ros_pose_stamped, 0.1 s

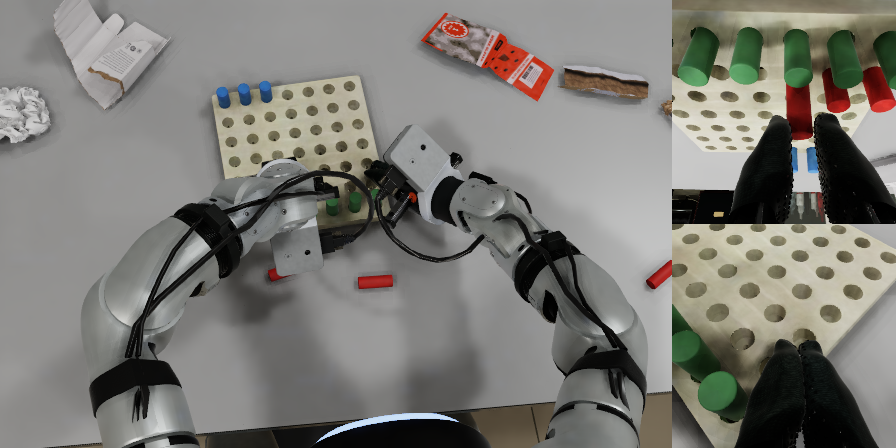R 401 -61 23, 59 64 -50, 74 -67 1, 0. L 380 48 60, 42 3 -91, -8 100 -1, 12. Camera 7 31 963, 34 -4 -94, -11 -99 0
right_pose: {position: {x: 0.4010, y: -0.0607, z: 0.0232}, orientation: {x: -0.791, y: -0.352, z: -0.460, w: 0.197}}
right_gripper: {position: 0.0000}
left_pose: {position: {x: 0.3801, y: 0.0482, z: 0.0605}, orientation: {x: -0.040, y: 0.976, z: 0.004, w: 0.216}}
left_gripper: {position: 0.0120}

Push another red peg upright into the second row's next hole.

right_pose: {position: {x: 0.3969, y: -0.0613, z: 0.0169}, orientation: {x: -0.799, y: -0.352, z: -0.446, w: 0.196}}
left_pose: {position: {x: 0.3807, y: 0.0482, z: 0.0594}, orientation: {x: -0.039, y: 0.975, z: 0.005, w: 0.217}}
left_gripper: {position: 0.0000}
